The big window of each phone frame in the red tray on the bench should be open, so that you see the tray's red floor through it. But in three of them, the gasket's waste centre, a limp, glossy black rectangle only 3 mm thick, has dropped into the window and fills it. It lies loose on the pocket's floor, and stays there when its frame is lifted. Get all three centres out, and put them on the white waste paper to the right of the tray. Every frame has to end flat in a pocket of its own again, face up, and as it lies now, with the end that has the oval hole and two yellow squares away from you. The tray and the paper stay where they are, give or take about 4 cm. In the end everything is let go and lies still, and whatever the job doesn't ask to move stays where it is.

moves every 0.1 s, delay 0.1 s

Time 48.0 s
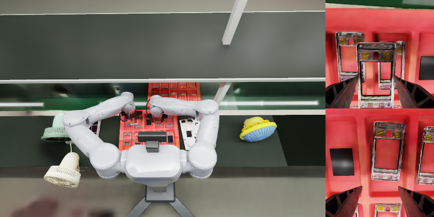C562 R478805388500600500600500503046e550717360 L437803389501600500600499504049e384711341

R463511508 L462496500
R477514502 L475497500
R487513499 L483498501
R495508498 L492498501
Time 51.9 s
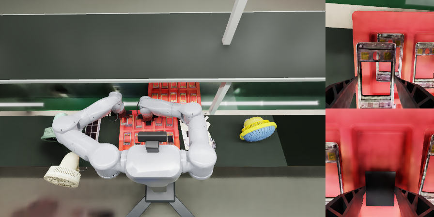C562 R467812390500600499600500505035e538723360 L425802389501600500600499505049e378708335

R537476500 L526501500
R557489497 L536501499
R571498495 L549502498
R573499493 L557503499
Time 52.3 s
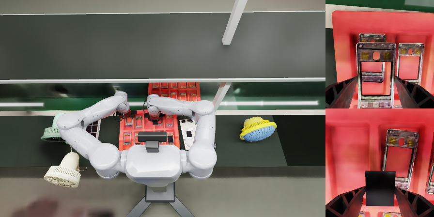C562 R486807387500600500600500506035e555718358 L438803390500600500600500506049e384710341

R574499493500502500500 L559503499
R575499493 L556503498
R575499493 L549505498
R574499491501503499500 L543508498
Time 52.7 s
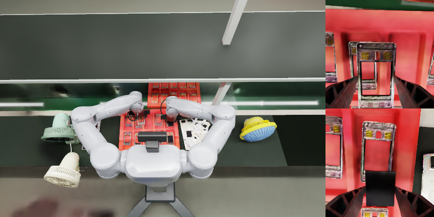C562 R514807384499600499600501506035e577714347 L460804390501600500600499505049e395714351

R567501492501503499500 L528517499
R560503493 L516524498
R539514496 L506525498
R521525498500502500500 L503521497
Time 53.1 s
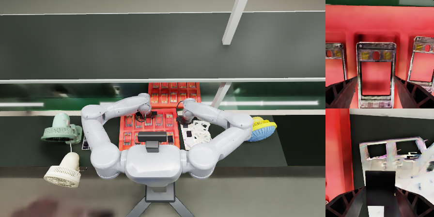C562 R537810382500600501600500503035e590711337 L467812391501600500600499504049e403718354

R507523498 L501515498
R502516499e495502506 L500510497
R498506501e496499506 L501505498
R500500504 L501502498
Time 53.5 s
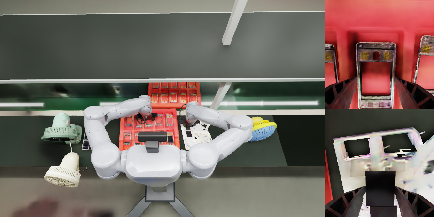C562 R539817380499600499600501503035e590713336 L467816391501600500600499505049e404720354

R500498505 L501501499
R499498504 L501501499
R499498503 L501501498
R499498503 L501501498
R500499502
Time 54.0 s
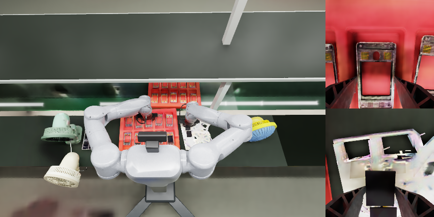C562 R539817381500600499600500503035e590712336 L467816390501600500600499505049e404720354

hold
hold
hold
R499499501500500500514 L500500500501500500514
R500499500500500500510 L500500500501500500505
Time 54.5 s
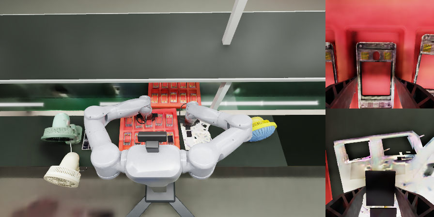C562 R539817381500600500600500503040e590712336 L468816390501600501600499504053e404720354

R500494500500501500505 L500495499
R500488500 L500490499
R503475501 L501479501
R506465501 L502470501
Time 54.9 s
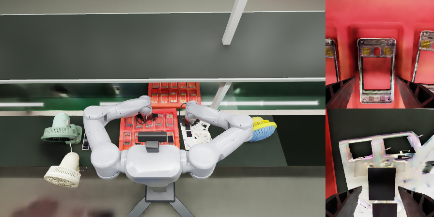C562 R538812381500600499600500502046e591710335 L468812389500600499600500504054e404719355

R519473503 L516474489
R530485503 L529482477
R528494500 L542491464
R520498500 L548496460500502500500
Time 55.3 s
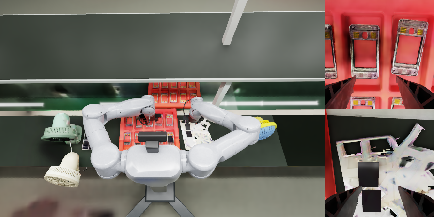C562 R547804382500600500600500503046e595707330 L478805381500600501600500506054e407718356

R510500500 L549500456
R504500500 L548500456
L543501460500502500500e538502509
L538501465e537499507
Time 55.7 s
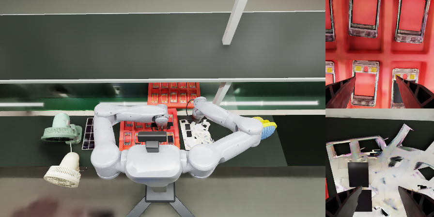C562 R549804382500600500600500502046e596706328 L498805364500600500600500505054e420722360

L527507477
L519514484500502500500
L511514490
L506511495
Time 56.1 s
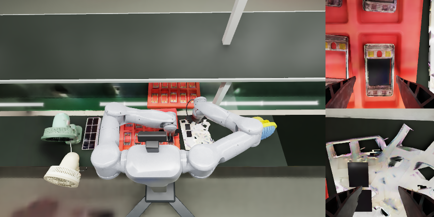C562 R549804382500600500600500502046e596706328 L506809357500600500600500502054e429723361

Re499495502 L502506499e506498501
Re499495502 Le503496502
L500499503
L500499502
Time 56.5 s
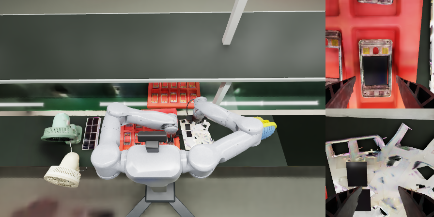C562 R549804382500600500600500502046e596705328 L507810356500600500600500502054e431723361

hold
hold
hold
hold
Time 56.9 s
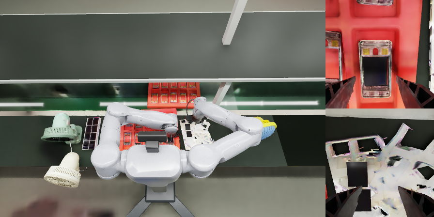C562 R549804382500600500600500502046e596705329 L507810357500600500600500502054e431723361

hold
hold
L500503500501499500500
L499506500
L499509498
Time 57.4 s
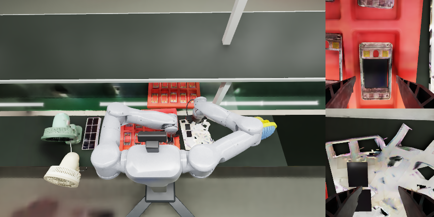C562 R549804382500600500600500502046e596705329 L507811357500600501600500503054e431723361

L500511498
L500507499
L500506498
L501508499
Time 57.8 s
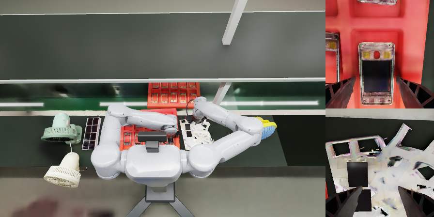C562 R549804382500600500600500502046e596705329 L507814357500600501600500504054e432725360

L500509498
L500508498
L500505498
L500503499
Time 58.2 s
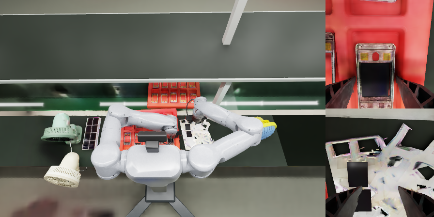C562 R549804382500600500600500502046e596705329 L507816357500600501600499504053e432726360

L499502499
L499502499
L500502498
L499502498
L499502499
L500502498
L499502498499499500495
L499502499499499500495
L499502499499500500492
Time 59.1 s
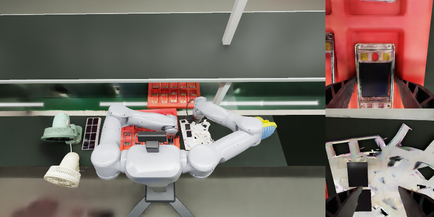C562 R549804382500600500600500502046e596705329 L507816357501600501600499504050e432726360

L499502499500500500492
L499502499500500500492
L499502498499500500495
L499502498499500500495
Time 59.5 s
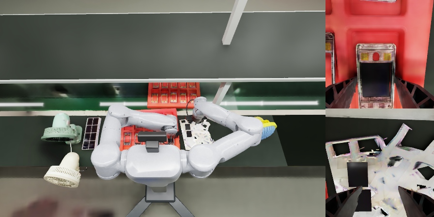C562 R549804382500600500600500502046e596705329 L507816357501600501600499504048e432726360

L499502499500500500506
L499502499
L499502498
L499497498
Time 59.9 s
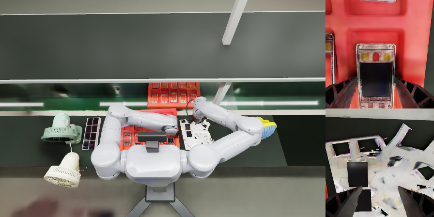C562 R549804382500600500600500502046e596705329 L507816357501600501600499504048e432725360

L499493499
R494500496 L499483500
R487500492 L499474500
R471501483 L482475501
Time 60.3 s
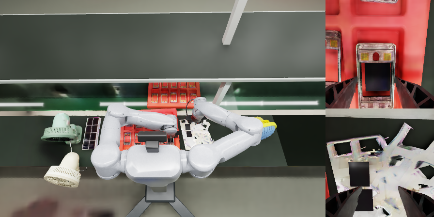C562 R547804381500600500600500501046e595705330 L506810356500600501600500504048e428723361

R459502476 L466480501
R446503467499497500500 L448487502
R439503463499497500500 L439492501
R439503462499497500500 L438495501
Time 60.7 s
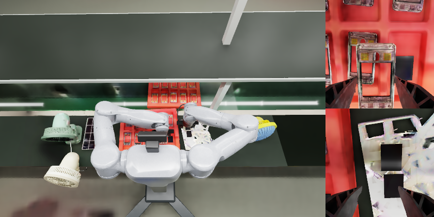C562 R528805369500600501600500501046e591708335 L488804356501600501600499503048e412717358

R443502465499497500500 L442495501
R455506472499497501500 L453496501
R464511478499497501500 L462497500
R480513486 L475498500e480488489
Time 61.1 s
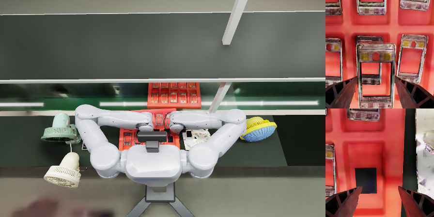C562 R510807358500600501600500502046e583712344 L468802356501600501600499504048e395712351

R489513491e488505510 L483499500e488490494
R496508496e494500506 L492499500
R499502499 L497500500
hold
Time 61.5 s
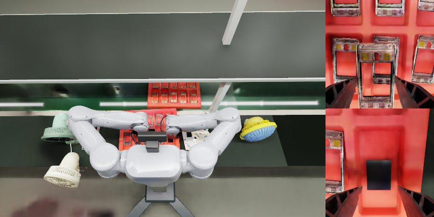C562 R507810356500600500600500504046e579715347 L464802356501600501600499504048e390709348

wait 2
R499503503
R498505506500498500500
R498506506
R499508503
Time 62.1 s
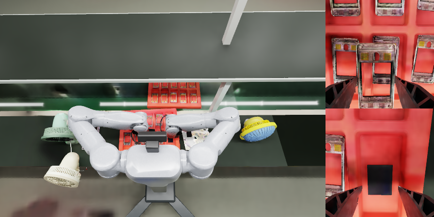C562 R506811358500600500600500505046e578715348 L464802356501600501600499504048e390709348

R500510500
R500510497
R500509497
R500508498
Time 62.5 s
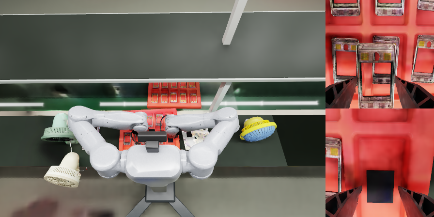C562 R506815358500600500600500505046e577716348 L464802356501600501600499504048e390709348

R500506499
R500504499
R500502498
R500501498
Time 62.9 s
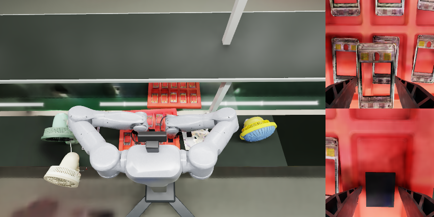C562 R506816358500600500600500505046e576717348 L464802356501600501600499504048e390709348

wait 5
R500500499500500500495
R500500499500500500495
R500500499500500500492
R500500499500500500492
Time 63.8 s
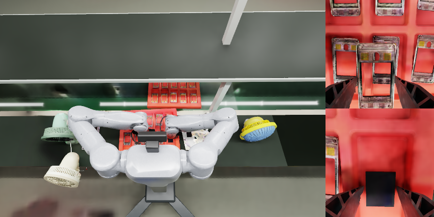C562 R506816358500600500600500505039e576717348 L464802356501600501600499504048e390709348

R500500500500500500492
R500500500500500500492
R500500500500500500495
R500500500500500500495
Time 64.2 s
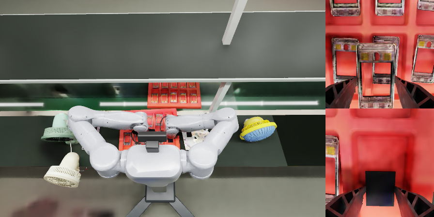C562 R506816358500600500600500506035e576717348 L464802356501600501600499504048e390709348

R500495500500500500506
R500489500
R505478502 L508500499
R510469503 L515500499
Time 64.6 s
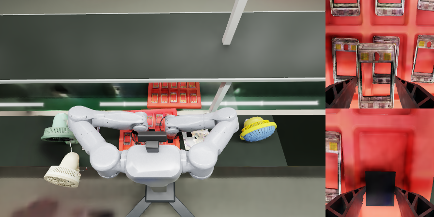C562 R507813357500600499600500506035e579715346 L464802356500600501600500504048e393709350

R532477501 L532501499
R551489498501501500500 L545502500
R564497494500504499500 L559503499
R566499494501504500500 L566503498
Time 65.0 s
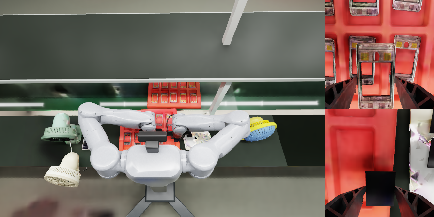C562 R523807355500600499600500506035e590709335 L481803357500600501600500505048e406713357

R560504494501504500500 L564503497
R554507494500504499500 L558503498
R533516497 L542513498
R517524500 L530522498
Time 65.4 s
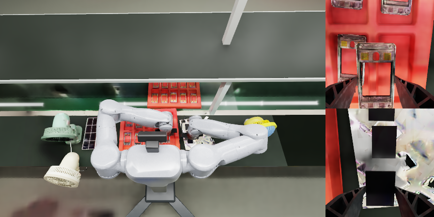C562 R543811354500600500600500503035e600706320 L503805358501600501600499504048e425719362

R505521499 L514526497
R501514499 L505524497
R499507501 L500518497
R500502501 L500512498
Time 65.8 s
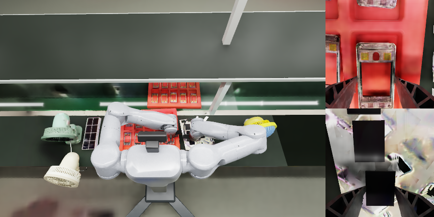C562 R544817353500600500600500503035e600707320 L506815358501600501600499504048e432723361

L501505498
L501502498
L501500498
hold
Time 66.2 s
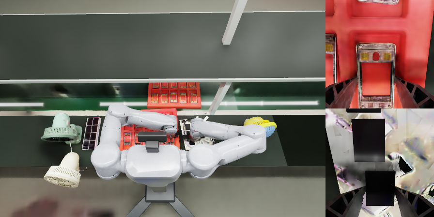C562 R544817353500600500600500503035e599707321 L507816357501600501600499504048e432724361

hold
R500499501500501500514 L501500499499500500514
R500499501500501500510 L501500499499500500505
R500494501500500500505 L500495500
R500490501 L500491499
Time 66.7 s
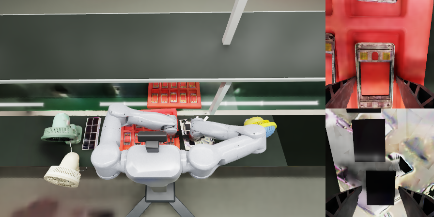C562 R544816354500600499600500503046e600707320 L507816357500600500600500504054e432723361

R500479500 L500480501
R501471500 L500472502
R500467502 L501468503
R500467502 L501469502
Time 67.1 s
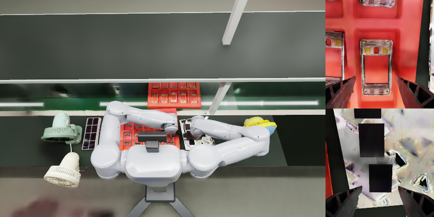C562 R544806353500600499600500503046e601704316 L506806357500600500600500504054e431720362

R500475502 L501476502
R500484502 L501484502
R500492500 L500493501
R500497500 L501497501
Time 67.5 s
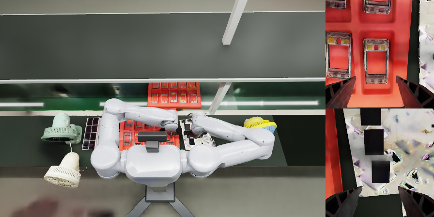C562 R544799354500600500600500503046e603702313 L507799357501600500600499504054e430717363

hold
hold
hold
hold
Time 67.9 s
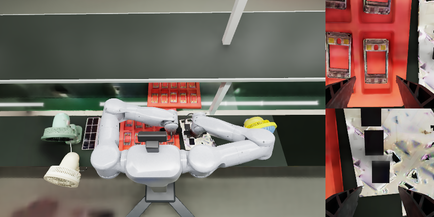C562 R544799354500600500600500503046e603702313 L507799357501600500600499504054e430716363

hold
hold
hold
hold
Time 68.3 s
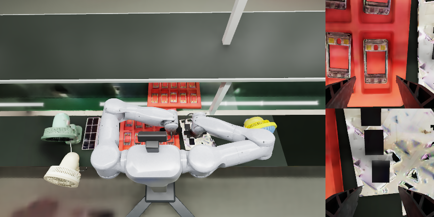C562 R544799354500600499600500503046e603702313 L507799357501600500600499504054e430716363

hold
hold
hold
hold
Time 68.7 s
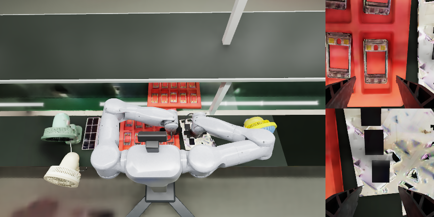C562 R544799354500600499600500503046e603702313 L507799357501600500600499504054e430716363

done
